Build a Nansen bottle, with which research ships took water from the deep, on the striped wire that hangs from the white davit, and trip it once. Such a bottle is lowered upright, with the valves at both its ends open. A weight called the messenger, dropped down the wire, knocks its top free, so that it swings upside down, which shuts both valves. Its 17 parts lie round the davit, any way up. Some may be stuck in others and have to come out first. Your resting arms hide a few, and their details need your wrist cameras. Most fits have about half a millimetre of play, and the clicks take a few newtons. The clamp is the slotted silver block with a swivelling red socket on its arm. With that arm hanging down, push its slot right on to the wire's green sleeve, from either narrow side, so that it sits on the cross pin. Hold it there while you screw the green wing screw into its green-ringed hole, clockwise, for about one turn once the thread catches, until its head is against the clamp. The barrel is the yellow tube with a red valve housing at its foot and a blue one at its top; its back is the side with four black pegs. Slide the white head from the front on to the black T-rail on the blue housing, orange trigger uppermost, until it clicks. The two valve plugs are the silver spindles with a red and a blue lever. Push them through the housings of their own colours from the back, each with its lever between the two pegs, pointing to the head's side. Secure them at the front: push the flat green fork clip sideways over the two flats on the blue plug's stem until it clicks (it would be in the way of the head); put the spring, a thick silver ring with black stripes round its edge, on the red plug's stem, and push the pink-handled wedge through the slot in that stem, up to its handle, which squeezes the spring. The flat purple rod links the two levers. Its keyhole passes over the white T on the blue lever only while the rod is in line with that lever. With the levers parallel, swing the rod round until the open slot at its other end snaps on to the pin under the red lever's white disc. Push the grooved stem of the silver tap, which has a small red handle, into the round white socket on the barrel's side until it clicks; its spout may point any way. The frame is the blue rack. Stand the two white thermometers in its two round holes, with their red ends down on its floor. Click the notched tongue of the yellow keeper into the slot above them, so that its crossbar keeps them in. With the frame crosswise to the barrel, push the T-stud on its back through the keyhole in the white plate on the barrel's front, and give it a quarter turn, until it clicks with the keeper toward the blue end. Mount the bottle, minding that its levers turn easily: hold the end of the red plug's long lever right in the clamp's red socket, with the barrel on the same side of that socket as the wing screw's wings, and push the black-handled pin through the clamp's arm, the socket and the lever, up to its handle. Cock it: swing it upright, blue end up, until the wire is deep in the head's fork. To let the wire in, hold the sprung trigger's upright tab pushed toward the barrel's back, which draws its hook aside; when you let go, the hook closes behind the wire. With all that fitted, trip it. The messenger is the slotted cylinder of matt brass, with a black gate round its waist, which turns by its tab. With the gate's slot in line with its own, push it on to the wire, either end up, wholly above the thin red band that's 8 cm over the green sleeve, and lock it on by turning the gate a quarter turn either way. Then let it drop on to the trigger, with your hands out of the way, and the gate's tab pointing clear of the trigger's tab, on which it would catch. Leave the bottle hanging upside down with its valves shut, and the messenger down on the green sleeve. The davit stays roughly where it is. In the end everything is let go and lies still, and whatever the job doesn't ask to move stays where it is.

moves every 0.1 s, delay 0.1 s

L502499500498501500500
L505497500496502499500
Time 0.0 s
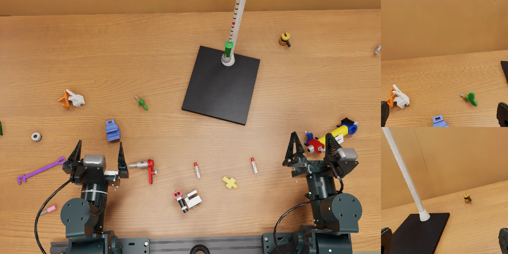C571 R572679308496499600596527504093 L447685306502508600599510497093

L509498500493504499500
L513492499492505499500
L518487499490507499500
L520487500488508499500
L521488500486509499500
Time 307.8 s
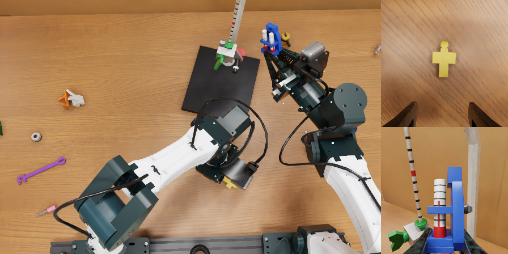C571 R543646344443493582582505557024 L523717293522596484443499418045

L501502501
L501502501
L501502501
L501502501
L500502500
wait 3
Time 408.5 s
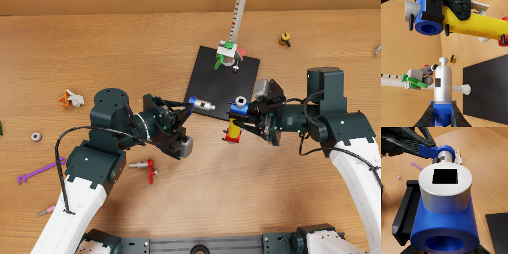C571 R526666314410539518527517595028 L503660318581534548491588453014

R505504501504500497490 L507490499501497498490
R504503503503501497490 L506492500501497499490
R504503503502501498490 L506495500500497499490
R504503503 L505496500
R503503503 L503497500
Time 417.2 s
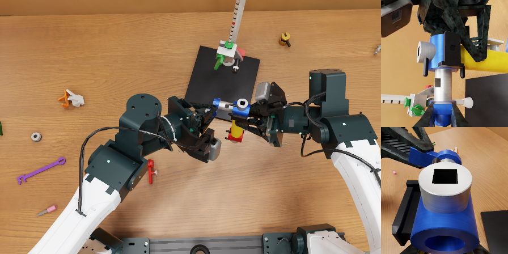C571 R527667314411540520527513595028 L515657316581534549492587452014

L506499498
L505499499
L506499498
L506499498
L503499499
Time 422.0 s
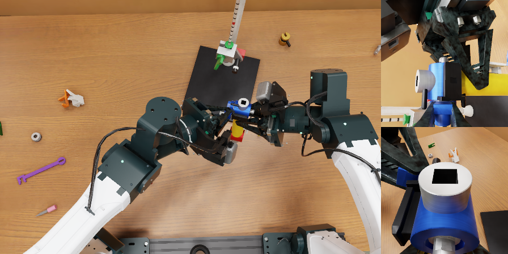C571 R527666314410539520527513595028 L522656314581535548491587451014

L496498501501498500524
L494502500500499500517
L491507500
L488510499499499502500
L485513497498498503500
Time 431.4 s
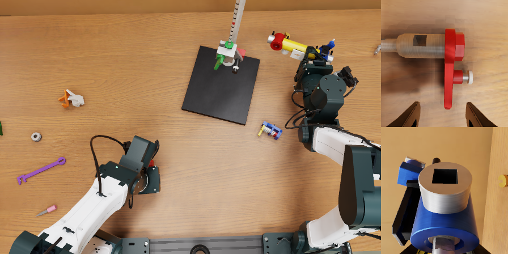C571 R580687367507516598498599484028 L471729289512598514599487506040

L504507502
L504506502
L504504501
L504503501
L504502500
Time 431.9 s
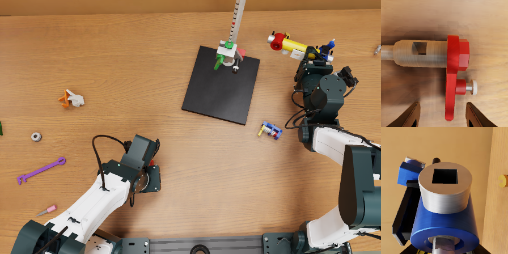C571 R580687367507516598498599484028 L471730290512598513599487507040

L504501500
L504501500
L504501501
L504501500
L504501500
L504501500
L504501501
L504501501
L504501500
L504500500
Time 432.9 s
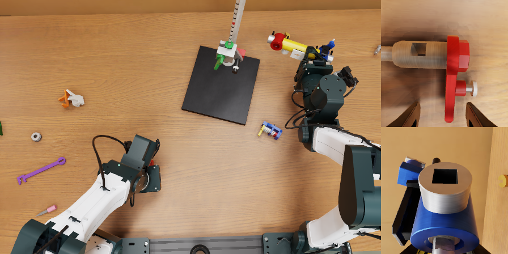C571 R580687367507516598498599484028 L471731290512598513599487507040

L504500500
L504500500
L504500500
L504500500
L503500500
L502500500
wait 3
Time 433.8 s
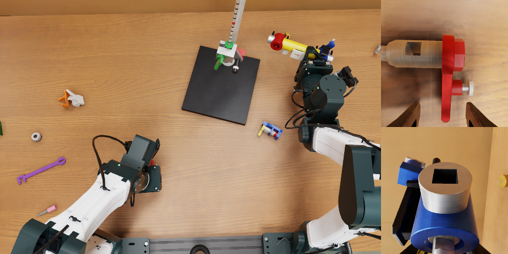C571 R580687367507516598498599484028 L472731290513598513599486507040

L500500500500500500460
L500500500500500500460
L500500500500500500485
L500500500500500501494
L500500500500500501494
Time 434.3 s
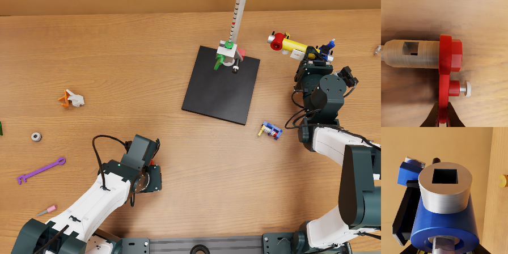C571 R580687367507516598498599484028 L472731290514598513599485507007

L500500500500500501494
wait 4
L502492505502500499494
L504483511504500498494
L504479510504499498494
L504476511504499498494
L503473511503497497494
L502472511501494496494
L501473514499491495494
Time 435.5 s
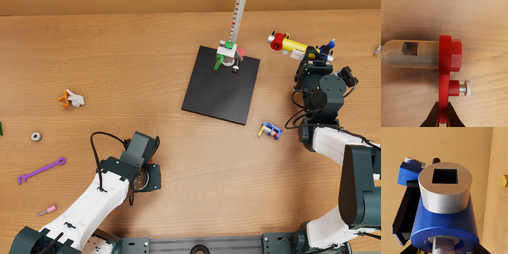C571 R580687367507516598498599484028 L471725289512599510599487508007

L499475516496488493494
L498476519494484490494
L497477521493482488494
R489501499500496500490 L497477523493480487494
R478502499500493501490 L497476524494480486494
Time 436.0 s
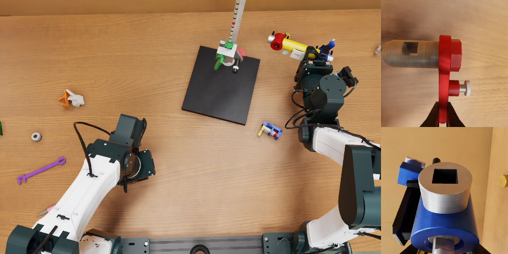C571 R580687367507516598498599484028 L468718294519598503594481530007

R469505497500490501490 L496476524494479486494
R461507495500487502490 L494475524494479485494
R456510492499485502490 L494476523495480485494
R453511489499484503490 L494477522496482486494
R456509490499485503490 L496479518497485488494
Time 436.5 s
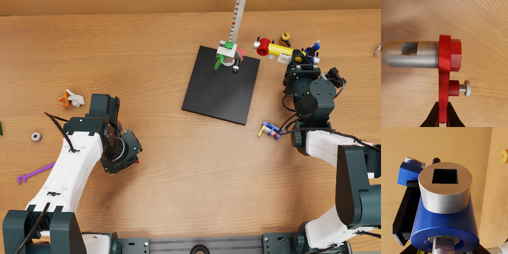C571 R567689365494515599498599485028 L464712301532595499579474556007

R456508488499485503490 L495479518498486489494
R456508486499485503490 L494479518498486489494
R455509484499484503490 L492479518498485489494
R454510481499483503490 L491480518498485488494
R454510479498483503490 L490479518498485488494
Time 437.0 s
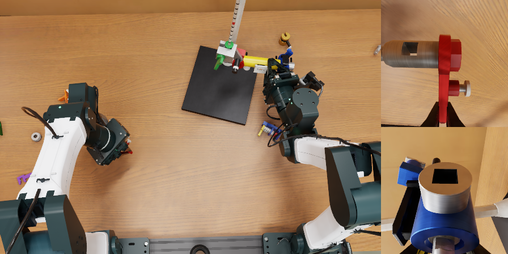C571 R551692360475515596498599484028 L459707306542591500564470571007

R455509478498483502490 L490479518498485488494
R455508477499483502490 L490479519499485488494
R456507475499483503490 L490479519499484488494
R457509474498483503490 L490479519499484488494
R459509472498483503490 L492479519499484488494
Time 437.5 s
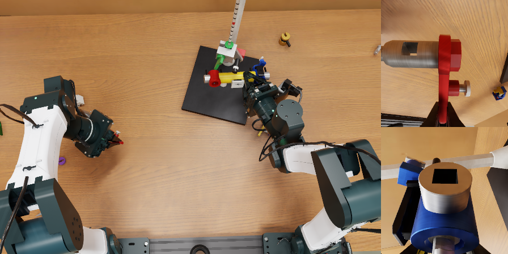C571 R535695351456515589498599483028 L454702311552585504545468583007

R460508470498483502490 L493480519499484488494
R461508469497483502490 L494481519498484488494
R461507467498483502490 L496482521499484488494
R463506465498482503490 L498483523499484489494
R464507464498482502490 L499483524500484489494
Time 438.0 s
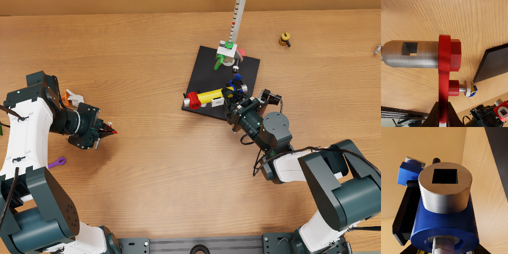C571 R521698340438514578499598482028 L452699317560579510526468591007

R466508462497482502490 L500483524499483488494
R467507461497482502490 L500483524498483487494
R468507460497482502490 L501483523497483486494
R470507459497482502490 L501482524497484486494
R472506457497482502490 L501482523497484486494
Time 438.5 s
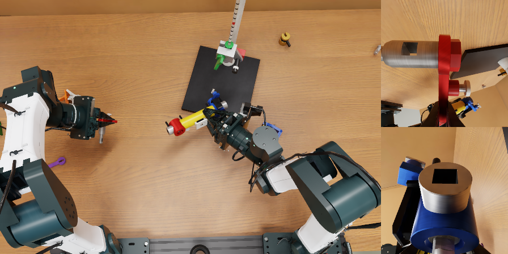C571 R509700326423514562501598479028 L452697323567573517505472596007

R474506456497482502490 L501482523497484486494
R473505457497482501490 L500480524495483484494
R472505457497483500490 L500478526493482482494
R479503469498487500490 L499481522496485485494
R478492486502493501490 L499480521495485484494
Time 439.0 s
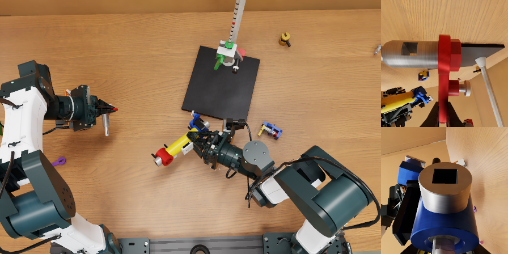C571 R499702311411514544504597477028 L453694330572564525484481597007

R474481501506498501490 L499478522494485482494
R476480506506500501490 L499480520496488485494
R476472519509506501490 L499479520495487483494
R475468528510511499490 L498477522494486481494
R480469524510510500490 L497479519495489484494
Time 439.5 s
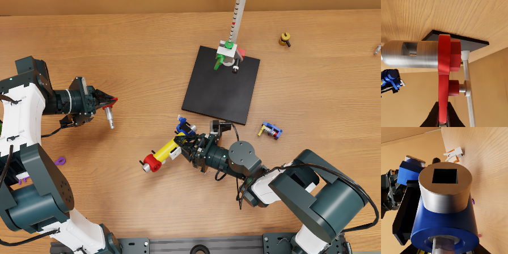C571 R490702312412518544508597476028 L453691336578555531468493594007

R483462526512511501490 L498479516495490484494
R486463527511512499490 L498479514496491485494
R485462527511512499490 L498479513496491485494
R487461521511510501490 L497481512497492487494
R490463518510509501490 L499482507497493488494
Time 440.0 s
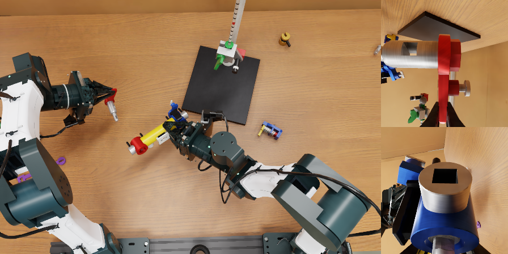C571 R485696321420519556510598481028 L453688340581547534458506591007

R491466515509508501490 L500482503497494489494
R491465513509507501490 L501483500498495490494
R491464512509505502490 L501484498499496491494
R492465510508504502490 L502485496499496491494
R493467509508504501490 L503483496499496491494
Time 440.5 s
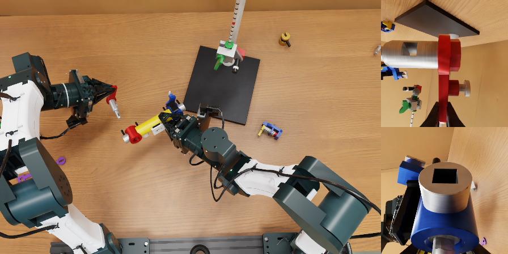C571 R483693325425520563512598483028 L454688341583543535455514588007

R492469507507504501490 L504480496500497492494
R493472505507503502490 L504478496502497493494
R494475503506502502490 L504478496503498494494
R495476502506501502490 L503480496503499495494
R495475502506500503490 L503482497503499496494
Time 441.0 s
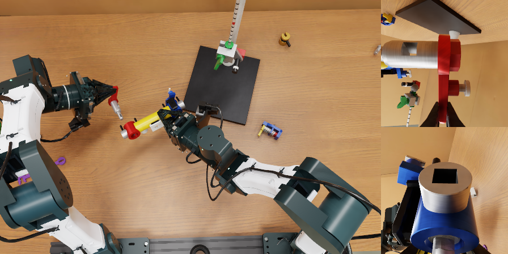C571 R483693326428521566513598483028 L455686340583541537453518587007

R494475501506500503490 L502483497503499496494
R494475501506500503490 L502483497503499496494
R494475501506500503490 L502484497503499496494
R494476501505500503490 L502484497503499496494
R494476501505500503490 L502483497503499496494
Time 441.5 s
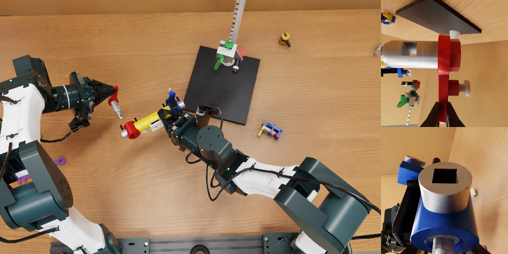C571 R483692326428521566513598484028 L455687340583541536453519586007

R495477501505500503490 L502483498504499496494
R496480502505500502490 L502483498504499496494
R496480501504500502490 L502483498504500496494
R496480501504500502490 L502483497503500496494
R496480501504499502490 L502483498504500496494
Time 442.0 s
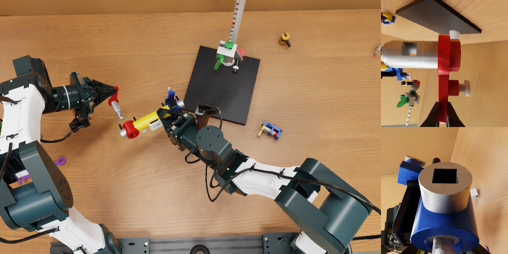C571 R483691326428520566513598485028 L455687340583541537453519586007

R496481502504499503490 L502483499504500497494
R496481501504499503490 L502483499504500497494
R496481501504499502490 L501483499504500497494
R496481501504499502490 L501483499504500497494
R496481501504499503490 L501483499504500497494
R496481501504499503490 L501483499505500497494
R496481501504499503490 L501483499505500497494
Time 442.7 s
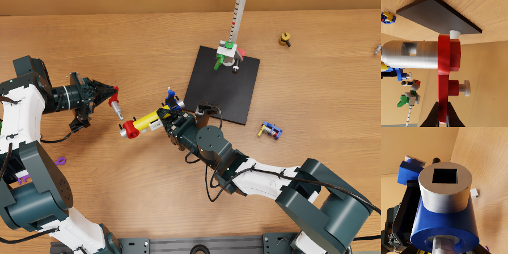C571 R483691326428520566513598485028 L455687340584541537453519586007

R496481501504500503490 L501483499505500497494
R496481501504499503490 L501483499505499497494
R496481501504499503490 L501483499505499497494
R496481501504499503490 L501485498503499497494
R496482501504499503490 L501489498502499497494
R496481501504499503490 L501490499501499497494
R496483501503500502490 L501490499501499497494
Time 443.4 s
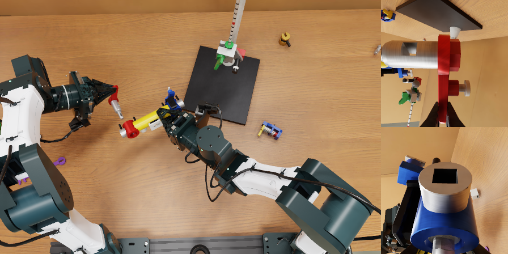C571 R483691326428519566513598485028 L455685340584540537453517587007

R496484501503499502490 L501490499501500497494
R497485501503500502490 L501490499502500497494
R497488500 L500490500502500498494
R497488500 L500490500503500498494
R497488500 L500490500503500498494
R497488500 L500490500503499498494
R497488501 L500490500503499498494
R497488501 L503492498501500498494
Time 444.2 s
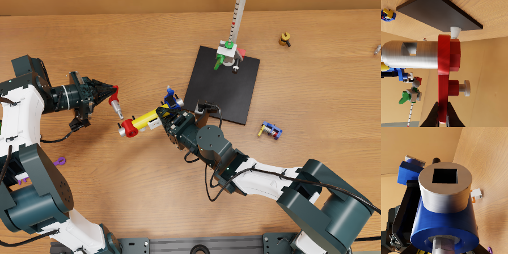C571 R482689326427518566512598486028 L455685340584540537453517587007

R498490501 L506493497
R499492500 L507493496500500498494
R499492500 L509494495499500499494
R499492500 L510494495499501499494
R499492500 L511494496
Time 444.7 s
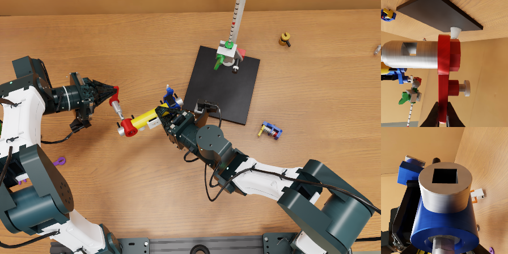C571 R482688326427517567512598487028 L456685339584540537453518586007

R499493500 L508495497
R499493500 L505495497
R499494500 L504494497
R499497501 L504494498
R499498501 L504494498
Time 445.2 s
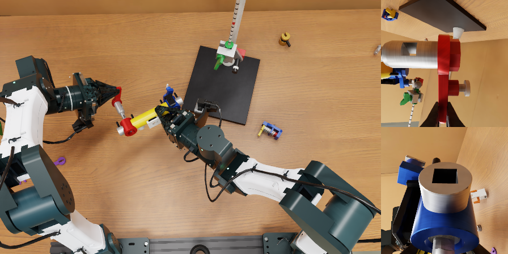C571 R482687326427516567511599488028 L457685339584540536454519586007

R499498501 L504494498
R499498501 L504494498
L504494498
L503495498
L502497499
hold
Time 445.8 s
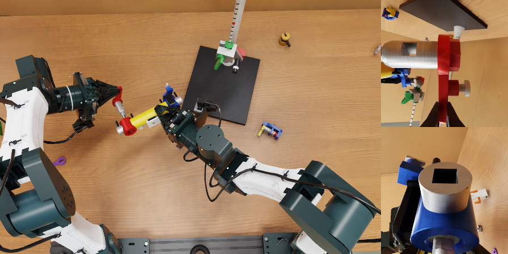C571 R482687326427516567511599488028 L458684338584540536454519587007

hold
L499496499500500500494
L497493499501499501494
L497489500
L496486501503499501494
L496490501
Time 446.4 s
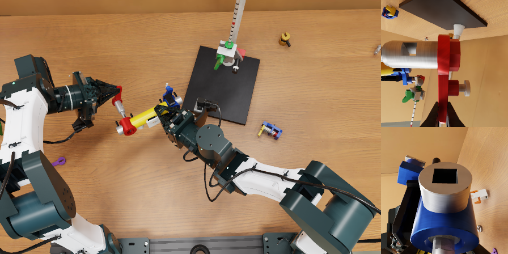C571 R482687326427516567511599488028 L458682338584540537454517587007

L496492502
L496493502
L497493502
L497493503
L496493503
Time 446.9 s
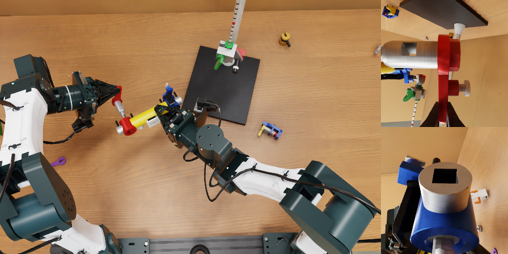C571 R482687326427516567511599488028 L458682338584540537454518587007

L496493503
L496493503
L496493503
L496493503
L496493503
L496493503
L496494503
L497497502
L497498501
L498499501
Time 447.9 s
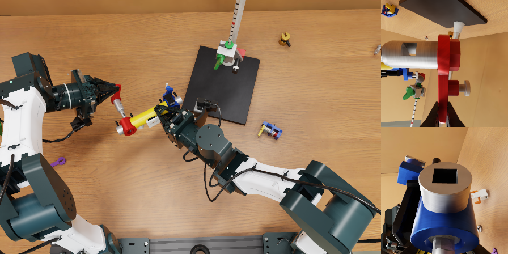C571 R482687326427516567511599488028 L457680338584539538453516587007

L498499501
L498499501
L498499501
L498499501
L498500500
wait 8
L502499498499501501494
L504499497
L504499498
L503499499
L503501499
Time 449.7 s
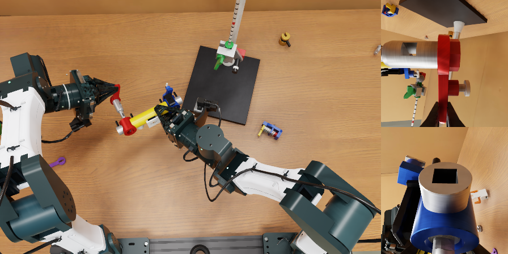C571 R482687326427516567511599488028 L457679338584540538453516587007

L503502499
L503503500
L503503500
L503503499
L503503499
L503503499
L503503499
L503503499
L503502499
L502502499
L502501500
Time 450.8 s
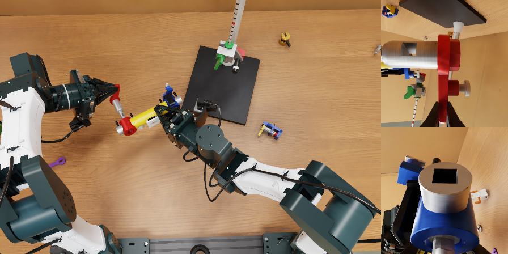C571 R482687326427516567511599488028 L457680338583540538453516587007

L502501499
L502501499
L502501500
L502501500
L502501500
L502501499
L502501499
L502501500
L502501500
L502501499
L502501499
L504501498498501501494
L506501497498502502494
L506500498
L504499499
L502498500
L502498500
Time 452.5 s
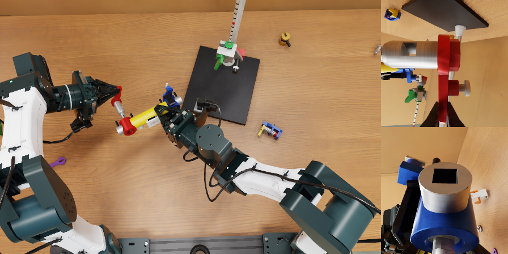C571 R482687326427516567511599488028 L458680337583542536454517587007

L502498500
L502498500
L502498500
L502498500
L501498500
L501498501
L500498501
L500498501
L500498501
L500498501
L500498501
hold
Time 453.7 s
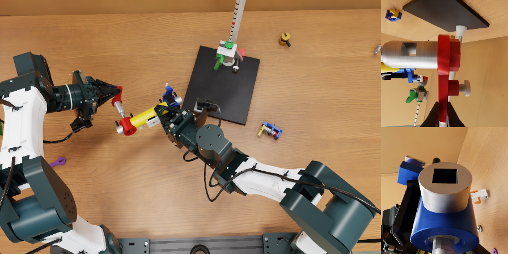C571 R482687326427516567511599488028 L459680337583543536454517587007

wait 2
L501500499
L503500497499501501494
L503500497
L501501498
hold
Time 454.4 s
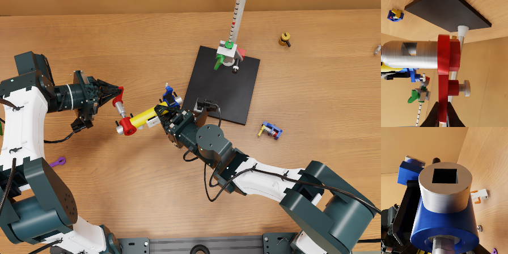C571 R482687326427516567511599488028 L460680336583543534455517588007

hold
L501500498
L502500496
L503500493
L504502491
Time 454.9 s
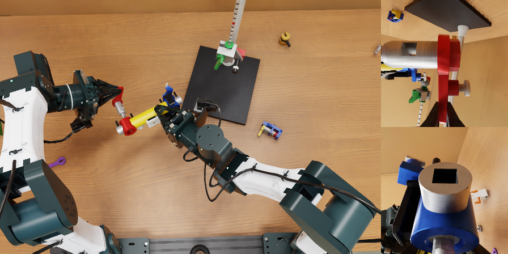C571 R482686326427516567511599488028 L460678336583544535455514588007

L505505490498499498494
R500502500 L506506489497499497494
R500502500 L504507492496499497494
R500502500 L503507494496500497494
R500502500 L503508496496500497494
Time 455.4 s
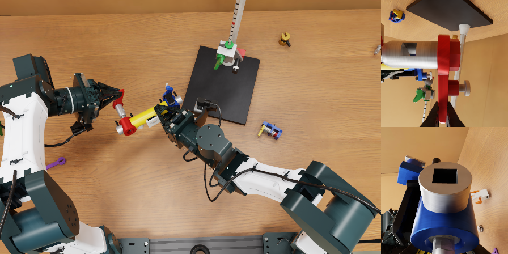C571 R482686326427515567511599489028 L461677333582544536455513588007

R500502500 L502507497497500497494
R500502500 L502507497497500498494
R500502500 L502507497497500498494
R500502500 L502507497497500498494
R500502500 L502507497497500498494
R500502500 L502507497497500498494
R500502500 L502507497497500498494
R500502500 L502506498497500498494
L501504499
R500502500 L501503500
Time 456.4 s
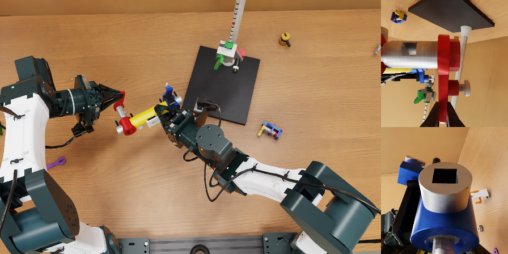C571 R482686326427515567511599489028 L461678333583544535455515588007

R500502500 L501503500
R500502500 L501503500
L501502500
L500502500
L500502500
hold
L500502500
L500502500
hold
L500502500
L500502500
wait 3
L500500499500499499494
L500498496
L500497496
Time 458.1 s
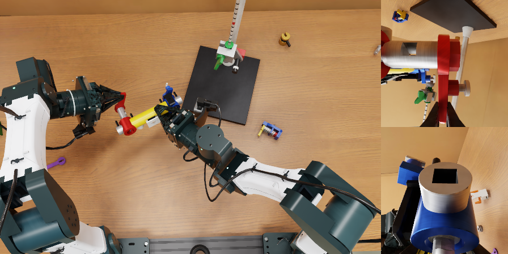C571 R482686326427516567511599488028 L462680332583543534455518587007

L499495499
L499494499503500501494
L499494499
L500494499
L500494499503500501494
L499494499
L499494499
L499494499
L499494499503500501494
L499494499
L500494499503500501494
L500494499503500501494
L499494499
L499494499
L499494499503500501494
L500494499503500501494
L500494499503500501494
L499494499
L499494499
L499494499
L500494499
L500494499
L499494499
L499494499
L498494500503499501494
L497495500504499502494
L498495500504499501494
L498493500504499501494
L498493500503499501494
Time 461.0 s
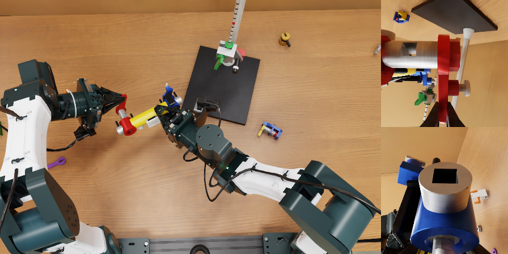C571 R482687326427516567511599488028 L462680331583543534455518587007

L498493500503500501494
L498493500503500501494
L498492500504500502494
L498492501504500502494
L498492501504500502494
L498492501504500502494
L498492501504500502494
L498492501504500502494
L498493501504500502494
L498493501504499501494
L498495501
L498497501
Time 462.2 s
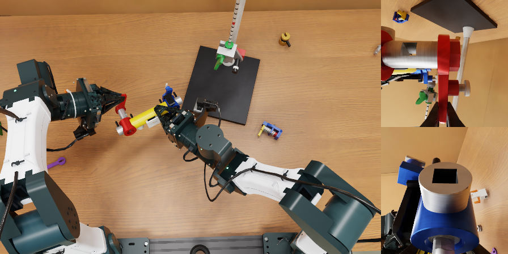C571 R481687326427516567511599488028 L462679331583543535455515588007

L498499501
L498500501
L498500501
L498500501
hold
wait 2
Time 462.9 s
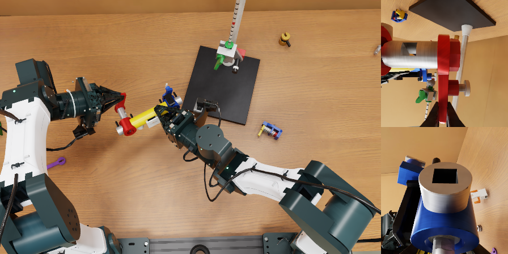C571 R481687326427516567511599488028 L461678332583543536454514588007

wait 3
L499501499
L499502499
L499502499
hold
hold
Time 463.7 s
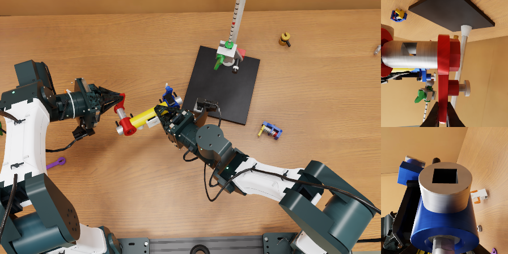C571 R482687326427516567511599488028 L461679331583543536454515587007

hold
L501501498500500500494
L502501497499499500494
L501500497
L501500499
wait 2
